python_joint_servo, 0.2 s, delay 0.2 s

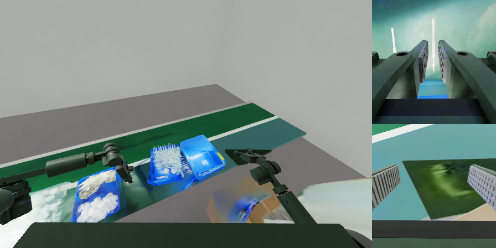R joints 112 -89 73 78 -8 -51 -157, 675 -410 99, 76 1 -66, -2 -100 -4, 85. L joints -128 -58 163 -85 -47 74 11, 503 387 16, 0 0 -100, -90 -44 0, 14. Torso joints 246. Base. Camera 108 0 835, 78 0 -63, 0 -100 0
right.servo_j([1.951, -1.556, 1.271, 1.356, -0.143, -0.897, -2.741])
right.gripper.move(0.085)
left.servo_j([-2.227, -1.011, 2.847, -1.487, -0.827, 1.284, 0.196])
left.gripper.move(0.014)
torso.move(0.246)
base.move(0.000, 0.000, 0.000)

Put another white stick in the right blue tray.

left.servo_j([-2.226, -1.011, 2.849, -1.486, -0.829, 1.283, 0.195])
left.gripper.move(0.009)
